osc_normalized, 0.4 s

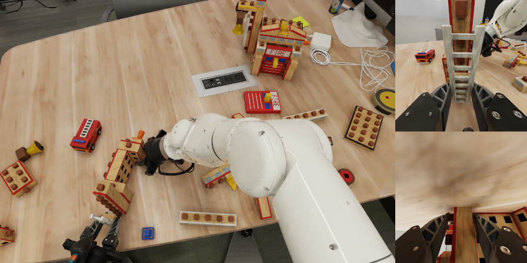R 547 55 22, 31 63 -71, -90 44 0, 43. L 358 143 65, 83 -41 -36, -44 -90 1, 31. Camera 171 -46 744, 50 -12 -86, -24 -97 0

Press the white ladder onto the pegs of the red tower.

[0.000, 0.000, 0.000, 0.000, 0.000, 0.000, 1.00, 0.033, -0.013, -0.012, 0.032, 0.068, 0.002, 1.00]
